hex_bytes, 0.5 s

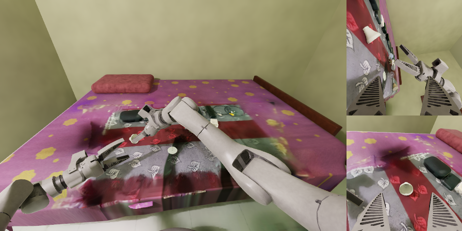R -180 496 596, -60 68 42, 40 -19 90, 119. L -230 494 467, 79 -6 61, 4 -99 -15, 119. Base. Camera 615, 0 55 84, 100 0 0

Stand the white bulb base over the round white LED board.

80080080080080080001D800800800800800800043918891800
